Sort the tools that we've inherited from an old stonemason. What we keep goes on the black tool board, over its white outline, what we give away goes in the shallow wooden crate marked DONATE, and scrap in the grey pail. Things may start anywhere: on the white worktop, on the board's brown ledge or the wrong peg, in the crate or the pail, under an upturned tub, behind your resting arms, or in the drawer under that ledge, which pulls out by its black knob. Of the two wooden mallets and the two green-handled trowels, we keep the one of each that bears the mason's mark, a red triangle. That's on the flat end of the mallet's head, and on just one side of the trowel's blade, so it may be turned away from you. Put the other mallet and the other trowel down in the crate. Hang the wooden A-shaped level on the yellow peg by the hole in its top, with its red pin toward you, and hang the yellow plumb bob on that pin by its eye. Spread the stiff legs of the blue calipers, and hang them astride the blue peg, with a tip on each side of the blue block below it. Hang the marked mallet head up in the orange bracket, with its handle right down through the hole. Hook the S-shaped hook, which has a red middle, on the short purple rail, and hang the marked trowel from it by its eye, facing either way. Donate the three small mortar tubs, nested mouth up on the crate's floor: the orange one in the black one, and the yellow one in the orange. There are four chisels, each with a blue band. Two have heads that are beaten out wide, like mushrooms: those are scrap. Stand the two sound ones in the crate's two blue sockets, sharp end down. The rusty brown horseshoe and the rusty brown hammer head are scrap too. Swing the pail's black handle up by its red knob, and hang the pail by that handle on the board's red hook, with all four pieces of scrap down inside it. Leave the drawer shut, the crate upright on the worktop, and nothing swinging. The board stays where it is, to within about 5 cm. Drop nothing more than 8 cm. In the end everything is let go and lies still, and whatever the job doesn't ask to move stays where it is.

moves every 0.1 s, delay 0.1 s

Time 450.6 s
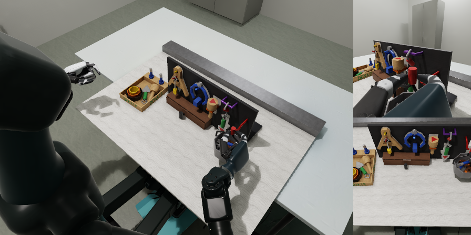C550 R550678382498500600600501502015e529681273 L415670446583501444555483582034e333695397

R507495506
R510489504502501497490
R505493502
R501497501e504491501
R500498501e503492501
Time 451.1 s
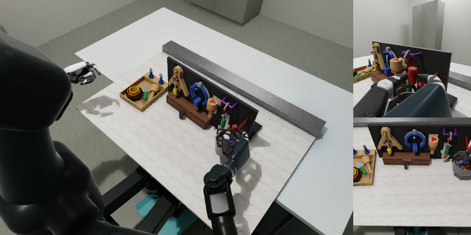C550 R552678384497500600600501503015e531677275 L415670446583501444555483582034e333695397

R502496500
R503494500
hold
hold
hold
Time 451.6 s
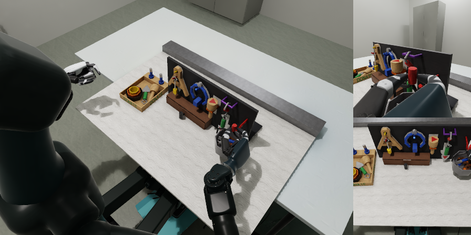C550 R552677384497499600600500503015e532675276 L415670446583501444555483582034e333695397

hold
hold
hold
R503498502
R506496505
R506497508
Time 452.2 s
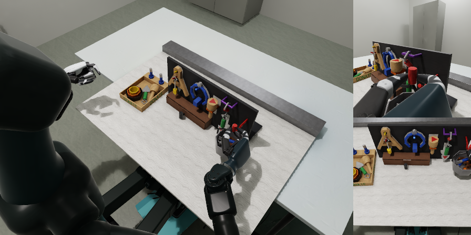C550 R553677385498500600600500502015e532675276 L415670446583501444555483582034e333695397

R504498511e505489510
R503499511e505487511
R505497511
R508494510
R506498510
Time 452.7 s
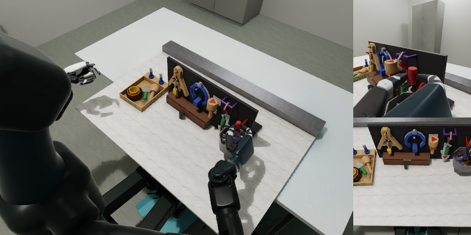C550 R557676388498500600600499502015e534671279 L415670446583501444555483582034e333695397

R502504510
R500507509e501497509
R499509507e501498507
R500507505
R501505504
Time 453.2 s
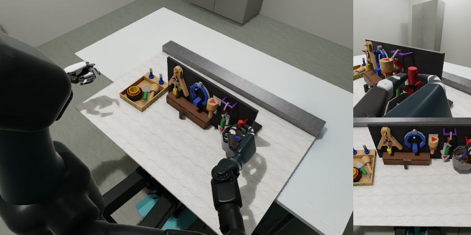C550 R559679390498500600600499502015e534670282 L415670446583501444555483582034e333695397

R498506504
R497508504
R497510504
R497510503
R497508502
